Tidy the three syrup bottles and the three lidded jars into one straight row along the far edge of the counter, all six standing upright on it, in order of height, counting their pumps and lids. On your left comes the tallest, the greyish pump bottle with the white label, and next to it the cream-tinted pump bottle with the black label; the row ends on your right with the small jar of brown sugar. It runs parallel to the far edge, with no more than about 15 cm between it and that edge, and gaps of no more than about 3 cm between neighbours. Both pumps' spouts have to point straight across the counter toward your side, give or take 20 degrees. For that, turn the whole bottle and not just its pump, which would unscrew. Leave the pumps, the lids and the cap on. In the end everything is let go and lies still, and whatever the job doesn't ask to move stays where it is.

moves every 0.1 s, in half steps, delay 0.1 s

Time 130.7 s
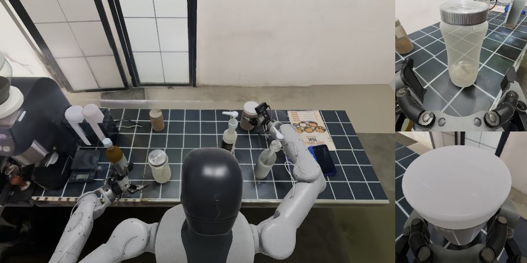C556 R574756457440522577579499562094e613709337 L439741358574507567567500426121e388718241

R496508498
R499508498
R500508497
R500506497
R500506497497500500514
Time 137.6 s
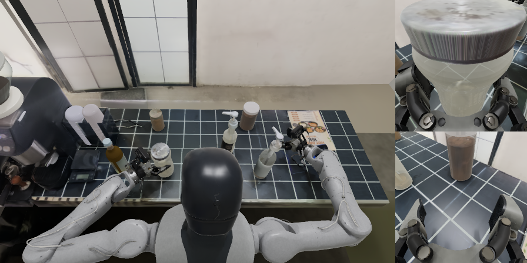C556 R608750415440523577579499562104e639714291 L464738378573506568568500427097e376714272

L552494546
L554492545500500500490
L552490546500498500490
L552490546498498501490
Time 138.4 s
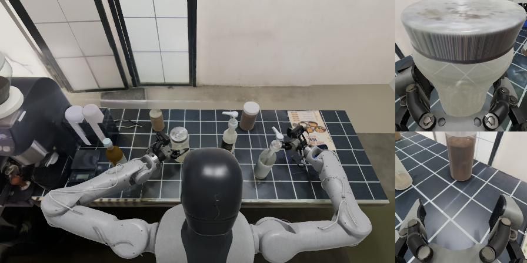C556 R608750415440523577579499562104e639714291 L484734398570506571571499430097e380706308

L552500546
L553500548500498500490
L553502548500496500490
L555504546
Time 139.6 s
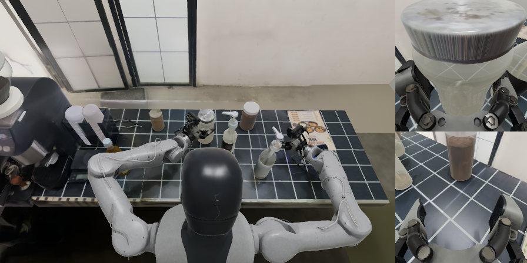C556 R608750415440523577579499562104e639714291 L517734427566506575575499434097e409705343

L552510549500496500490
L553510548
L553512548501496502490
L553512548
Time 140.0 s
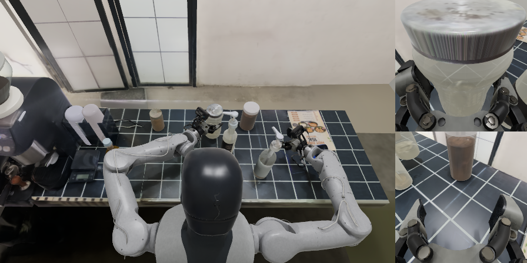C556 R608750415440523577579499562104e639714291 L528736437564506576576500436097e422708350

L554514545
L550514547500496500490
L550516547
L551518544
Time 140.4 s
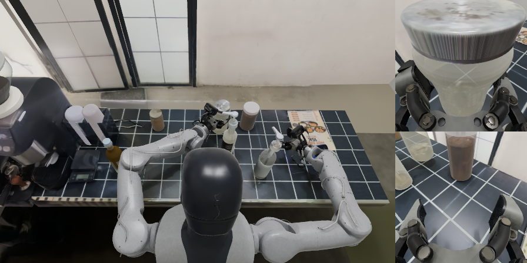C556 R608750415440523577579499562104e639714291 L538738446563506578578500437097e436712354

L529514528
L522514523498496501490
L525516526
L530516523
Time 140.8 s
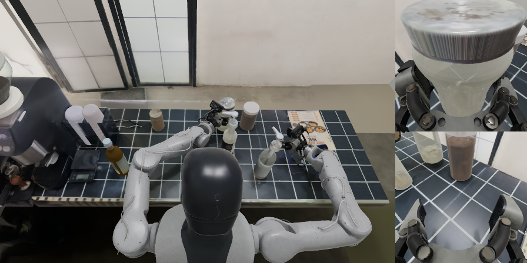C556 R608750415440523577579499562104e639714291 L544741452562506578578500438097e446715354

L519514518
L511516514
L510518510
L509518508
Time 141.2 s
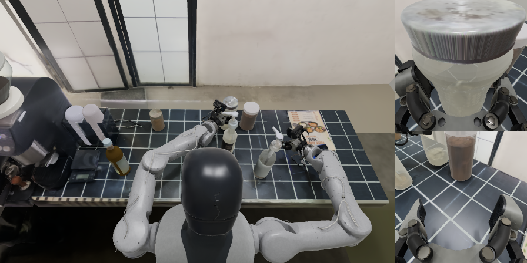C556 R608750415440523577579499562104e639714291 L549743456562506578578499438097e455719354

L508514507
L505512506
L504512505
L505514504
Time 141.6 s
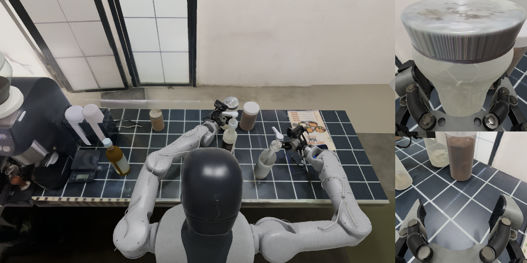C556 R608750415440523577579499562104e639714291 L551745457562506578579499438097e458721353

L505514504
L505510504
L501510502
L500510500
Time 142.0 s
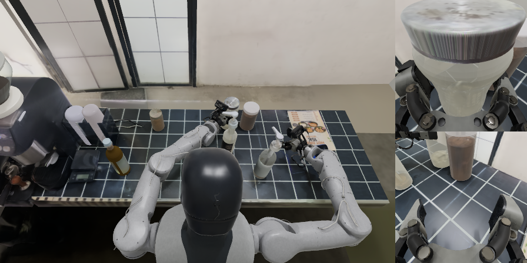C556 R608750415440523577579499562104e639714291 L552746458562506578579499438097e461722352

L499510498
L499510498
L500510500
L500510500
L499508498
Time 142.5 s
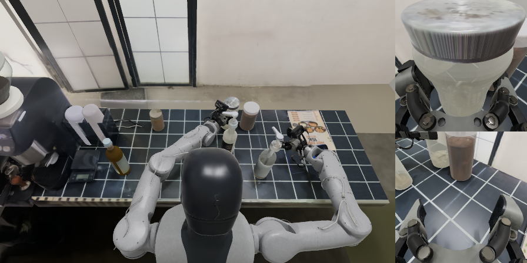C556 R608750415440523577579499562104e639714291 L552746458562505578579499438097e461722352

L499508498
L499508498
L499508498
L499508498498498501514
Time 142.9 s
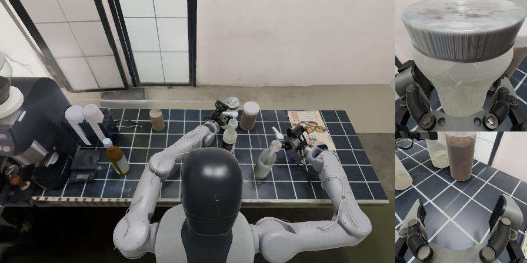C556 R608750415440523577579499562104e639714291 L552746458562505579579500438097e461722352

L500508500498498501511
L500502500500500500507
L500494503
L501494502
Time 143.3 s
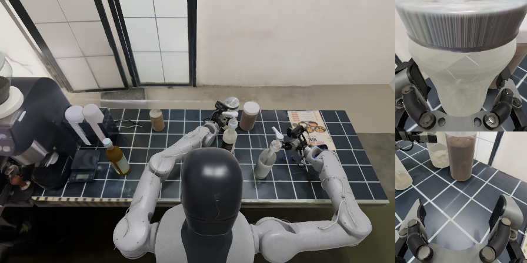C556 R608750415440523577579499562104e639714291 L552748458561507579579500439107e460722352

L500496500
L483490480
L464486462
L449486458
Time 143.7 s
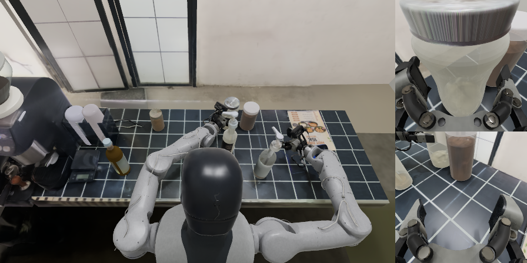C556 R608750415440523577579499562104e639714291 L549747455561506579579500439107e455721353

L449488456
L448492457502502499500
L446494461
L441500464502498499500
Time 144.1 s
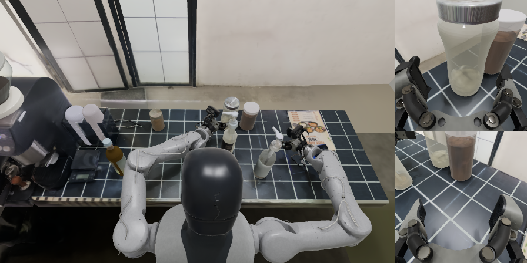C556 R608750415440523577579499562104e639714291 L538745446561505579579500439107e438717354

L439500466
L439502466502500499500
L438502467503498498500
L438504467
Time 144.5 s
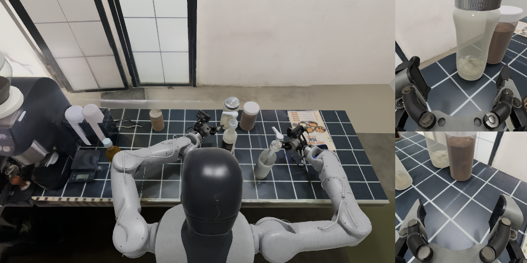C556 R608750415440523577579499562104e639714291 L526745440560503580580500440107e424715351

L439508466502498499500
L436506465
L440506463500498497500
L441504462502496496500
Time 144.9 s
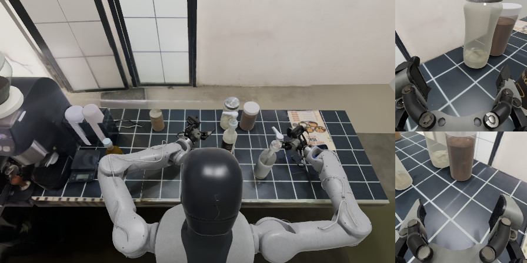C556 R608750415440523577579499562104e639714291 L513746432559501581581500441107e412714345

L443504460503496498500
L443508458502496499500
L443506458502494499500
L446506455502494499500
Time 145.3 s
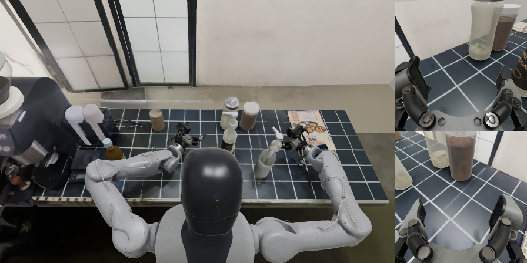C556 R608750415440523577579499562104e639714291 L501746424556498583583500444107e401714338

L445506454502496499500
L445506454500496497500
L445504454500494497500
L448504454502494499500
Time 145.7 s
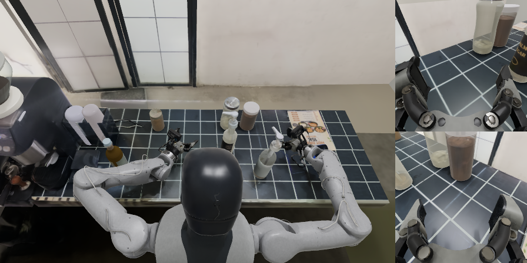C556 R608750415440523577579499562104e639714291 L490746415554496584584499446107e392714329

L448506454502494499500
L447506452502494499500
L447506452502494499500
L447506452
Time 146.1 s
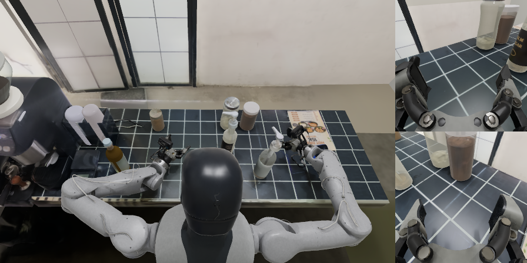C556 R608750415440523577579499562104e639714291 L480746405550494586586500450107e385714319

L447506452500494497500
L445504454500492497500
L448508451
L447506452500494500500
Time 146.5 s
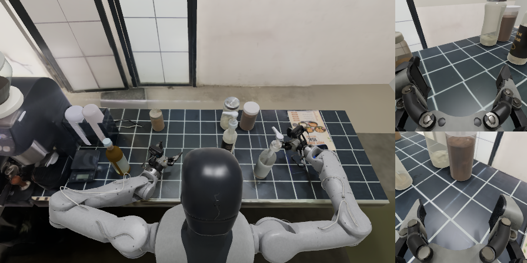C556 R608750415440523577579499562104e639714291 L469747396547492588588499453107e379714306

L444506455502492499500
L446506455
L445508456499494498500
L442504456498492501500
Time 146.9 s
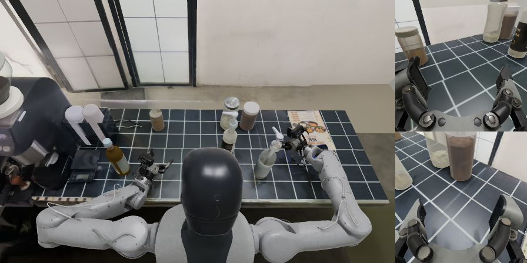C556 R608750415440523577579499562104e639714291 L458748386544491589590499456107e375713290

L444504455498492501500
L442504459499492498500
L442504459499492498500
L440504460498492501500
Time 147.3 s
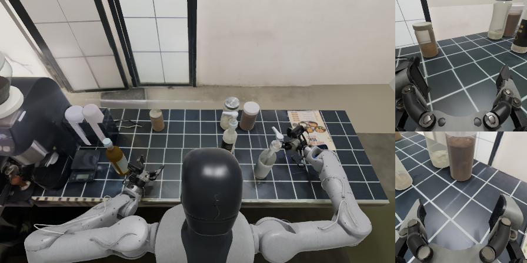C556 R608750415440523577579499562104e639714291 L447748377540491591591499460107e376711272

L440502460497492502500
L438500464497490502500
L438498467497490502500e526468435
L436496468497490502500
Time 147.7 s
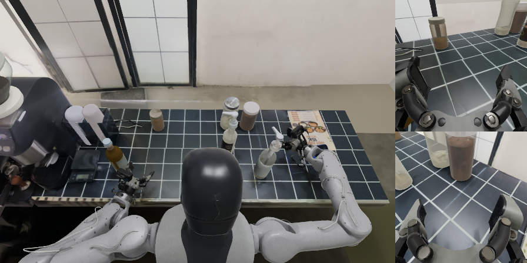C556 R608750415440523577579499562104e639714291 L435748369535493593593499465107e380706256

L434498469495490504500
L431496474492488503500
L429494478491488504500
L428494481491488504500
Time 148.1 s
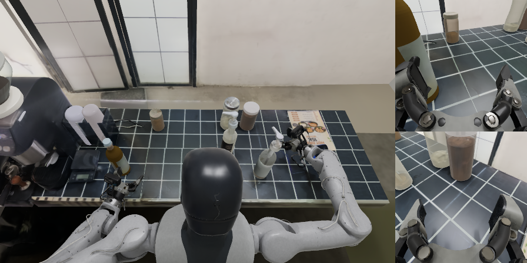C556 R608750415440523577579499562104e639714291 L422747363529498596596499471107e387700244

L428494484489486506500
L433492488489486506500
L443490490492490503500
L452494493494492505500
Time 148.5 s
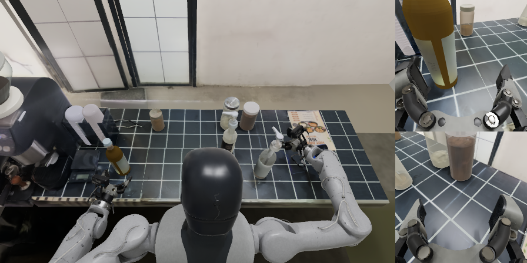C556 R608750415440523577579499562104e639714291 L409746360521505598598499479107e394695237

L470498497495494504500
L478496497496496501500
L478496497496496501500
L475496496497494502500
